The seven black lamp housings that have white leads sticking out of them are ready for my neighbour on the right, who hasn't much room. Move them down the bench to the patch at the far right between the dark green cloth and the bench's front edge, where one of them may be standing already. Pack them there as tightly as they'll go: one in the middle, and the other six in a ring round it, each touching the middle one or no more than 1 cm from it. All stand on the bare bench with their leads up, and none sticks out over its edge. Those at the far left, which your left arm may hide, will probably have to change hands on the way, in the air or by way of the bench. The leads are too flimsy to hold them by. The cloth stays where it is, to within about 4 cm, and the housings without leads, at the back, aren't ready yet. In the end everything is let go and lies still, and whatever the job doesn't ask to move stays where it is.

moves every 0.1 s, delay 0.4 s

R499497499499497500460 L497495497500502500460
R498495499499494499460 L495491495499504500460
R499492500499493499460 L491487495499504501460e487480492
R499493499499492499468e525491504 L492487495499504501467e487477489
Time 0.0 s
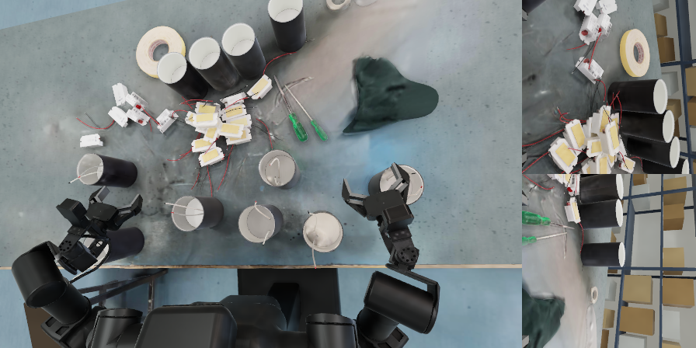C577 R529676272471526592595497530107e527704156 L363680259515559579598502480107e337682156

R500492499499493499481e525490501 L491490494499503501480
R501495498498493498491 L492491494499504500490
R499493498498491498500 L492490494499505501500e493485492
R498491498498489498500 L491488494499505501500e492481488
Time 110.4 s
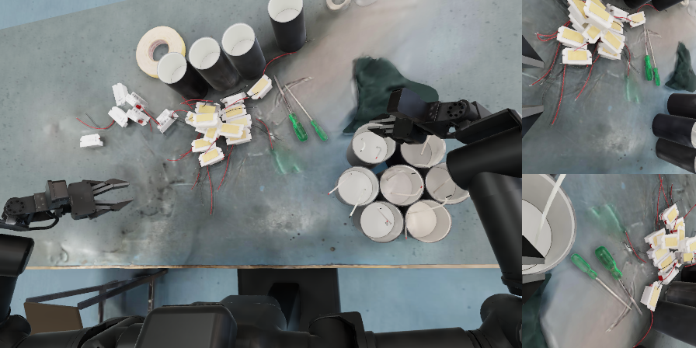C577 R536686296438576518527499596009e578631202 L380661254561576521532500405036e319633167

R500508498
R500509498
R500508499
R500507499
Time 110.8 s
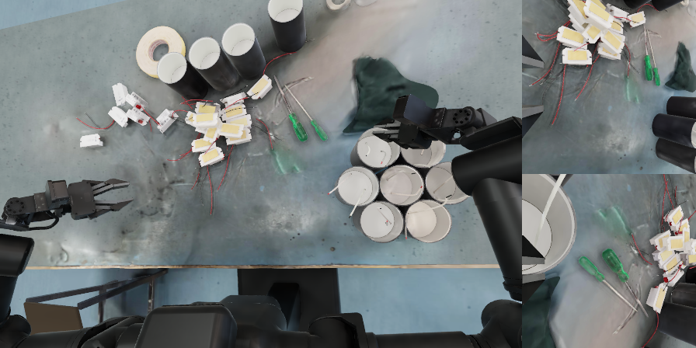C577 R539688294438576518527499596009e579632199 L380661254561576521532500405036e319633167

R500507499
R500505499
R500503500
hold
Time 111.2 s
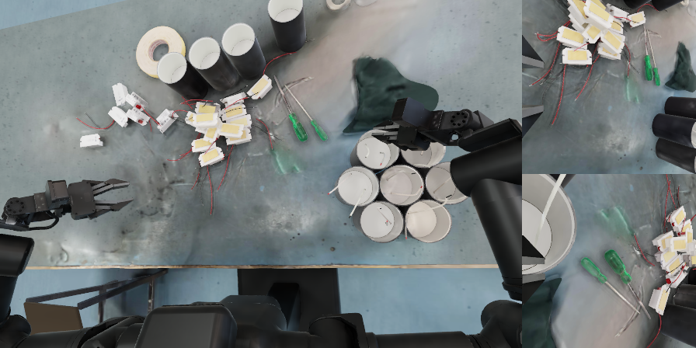C577 R539691294438576518527499596009e579633199 L380661254561576521532500405036e319633167

hold
hold
hold
hold
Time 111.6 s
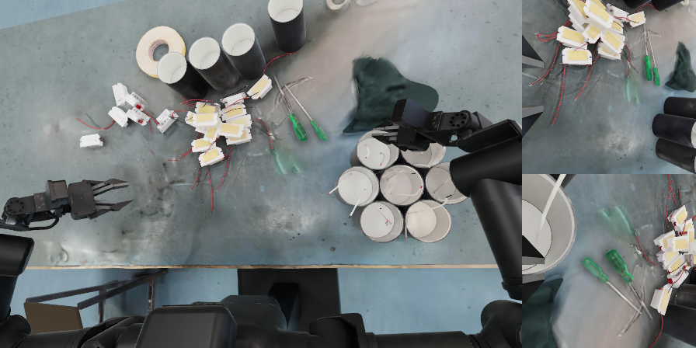C577 R539692294438576518527500596009e579633199 L380661254561576521532500405036e319633167

hold
hold
R500500500500501500528
R500500500500501500528
R500500499500500500522
R501500499500500500506
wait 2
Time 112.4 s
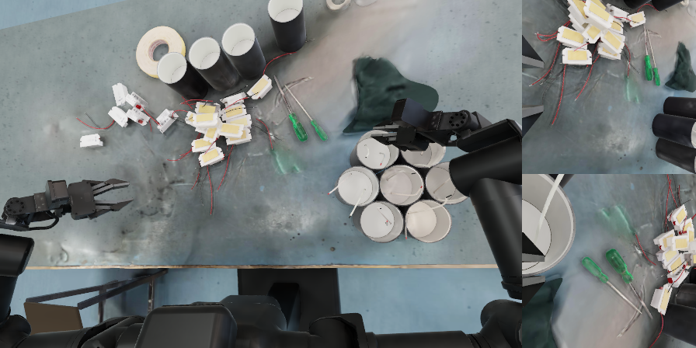C577 R539692294438576518528500596022e579633200 L380661254561576521532500405036e319633167

hold
R500480499
R500459500
R506452499502502500500
R512457494502503500500
R519470488501505500500
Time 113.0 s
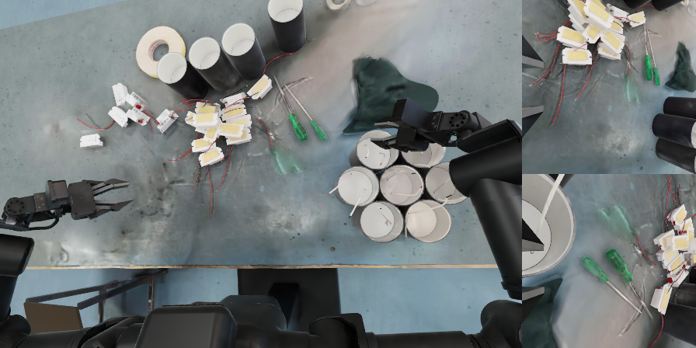C577 R539691293438576517528501596036e579633199 L380661254561576521532500405036e319633167

R522479486501506500500
R525484484500506500500
R524484485501506500500
R524484485501507500500
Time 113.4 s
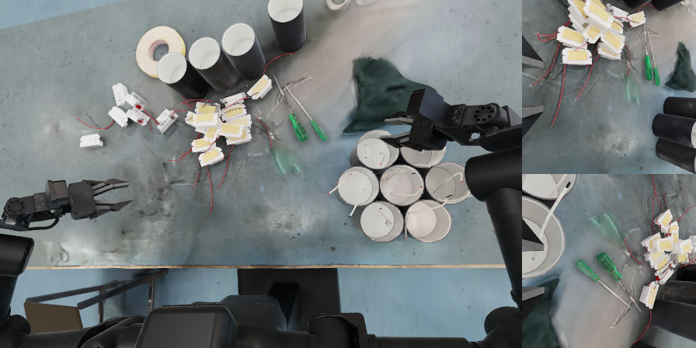C577 R543675291439576519531501595036e580632195 L380661254561576521532500405036e319633167

R525484484501507500500
R524484484501506500500
R524485484500506500500
R525485484500507500500
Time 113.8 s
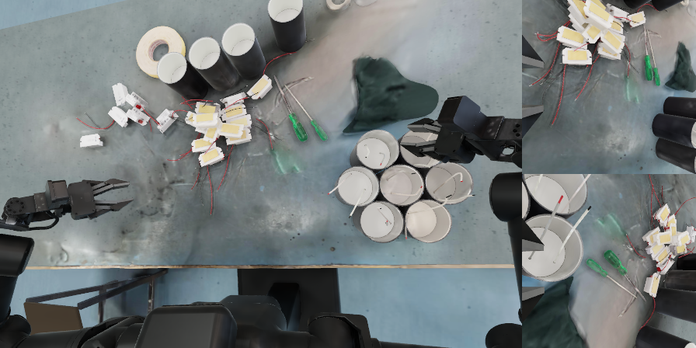C577 R553668284441577525539500592036e581635186 L380661254561576521532500405036e319633167

R525484484501507500500
R514490491501504500500
R512492493501503500500
R515491490500504500500
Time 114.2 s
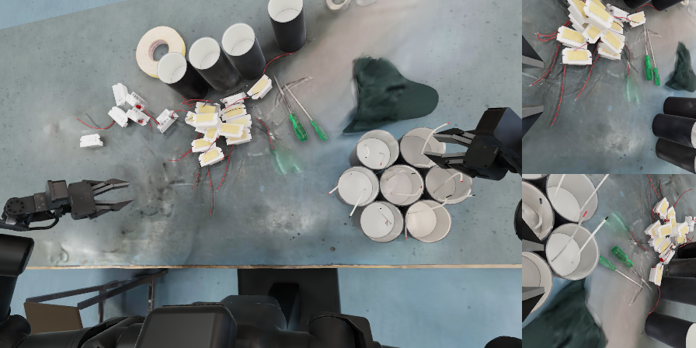C577 R564662277444577531548501588036e582638179 L380661254561576521532500405036e319633167

R516491490500504500500
R510494495
R508496496500502500500
R509496495500503500500
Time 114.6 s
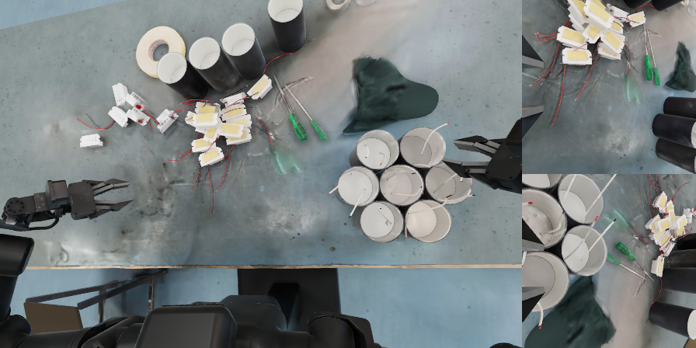C577 R570658273445577534552500585036e582639176 L380661254561576521532500405036e319633167

R509496495500503500500
R507496496
R506497496500502501500
R506498497
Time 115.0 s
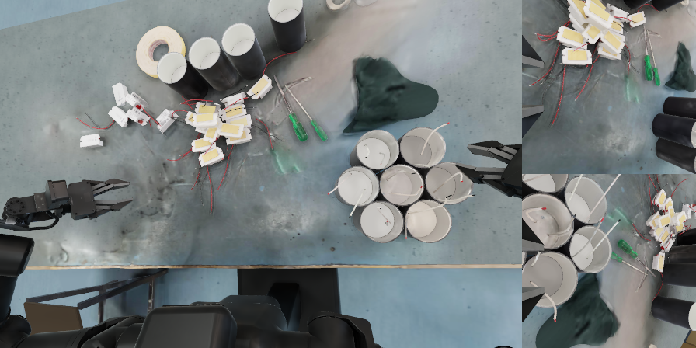C577 R574656270446577535555500583036e582640174 L380661254561576521532500405036e319633167

R506498497500502500500
R506498497
R505498497e500494495
R503499498e500494496
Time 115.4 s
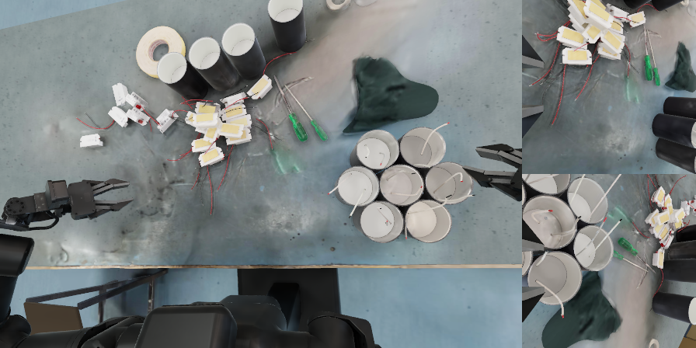C577 R576654269447576537557500582036e582640173 L380661254561576521532500405036e319633167

R503501499
R501501500
hold
hold
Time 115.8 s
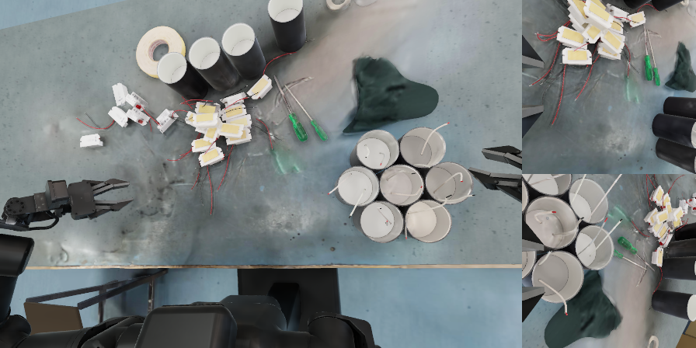C577 R578653268447576538558500582036e582639172 L380661254561576521532500405036e319633167

hold
hold
hold
hold
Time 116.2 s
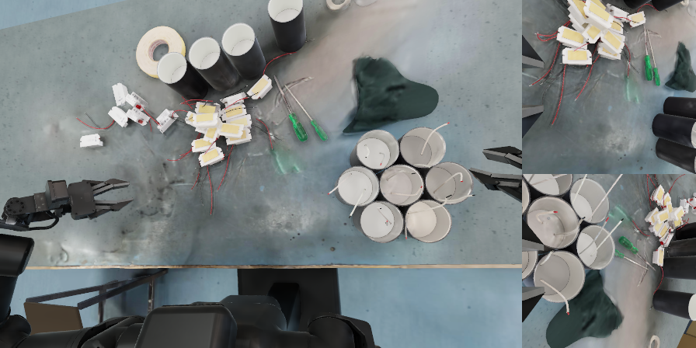C577 R578653268447576538558500581036e582639171 L380661254561576521532500405036e319633167

hold
hold
hold
hold
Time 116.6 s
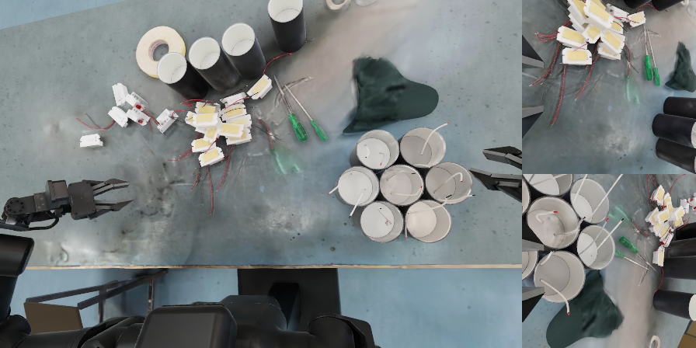C577 R578653268447576538558500581036e582639171 L380661254561576521532500405036e319633167

hold
hold
hold
hold
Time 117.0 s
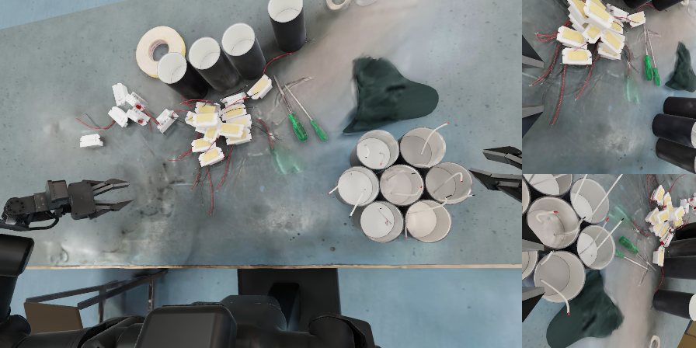C577 R578653268447576538558500581036e582639171 L380661254561576521532500405036e319633167

done
